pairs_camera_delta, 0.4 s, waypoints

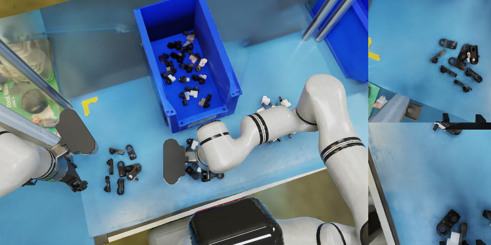R 56 125 873, -1 27 96, -2 -96 27, 49. L -261 130 751, 0 27 96, 59 77 -22, 44. Camera 908, 0 -27 -96

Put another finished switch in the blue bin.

R: position x=-1 y=+7 z=+16 rotation rx=-0.4 ry=+0.6 rz=-0.5 grip=-8 | L: position x=+0 y=+0 z=+0 grip=+1
